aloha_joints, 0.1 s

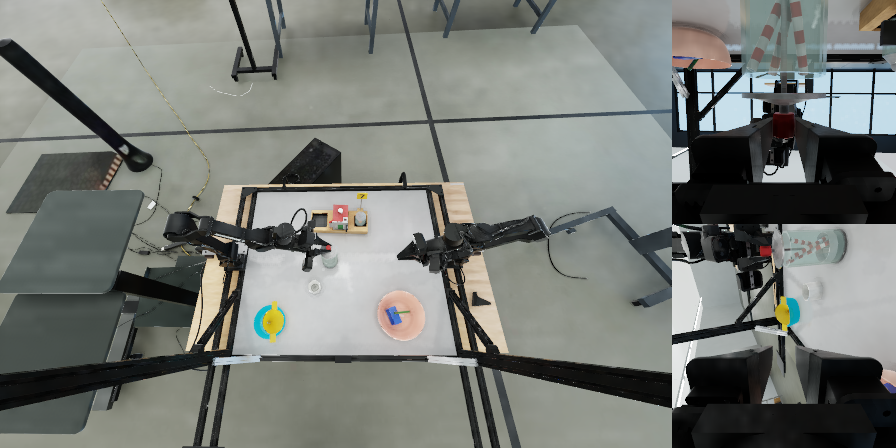R joints 10 26 24 -17 -2 -86, -47 -202 220, -19 92 -33, -2 -34 -94, 19. L joints 3 81 32 29 4 1, 5 51 168, -3 -94 -33, 100 -3 -1, 18. Camera -295 0 1026, 42 2 -91, 0 -100 -3
[0.060, 1.417, 0.551, 0.508, 0.078, 0.022, 0.23, 0.172, 0.447, 0.419, -0.289, -0.043, -1.495, 0.24]

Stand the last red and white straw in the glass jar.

[0.060, 1.435, 0.531, 0.550, 0.078, 0.020, 0.00, 0.172, 0.447, 0.419, -0.289, -0.043, -1.495, 0.26]
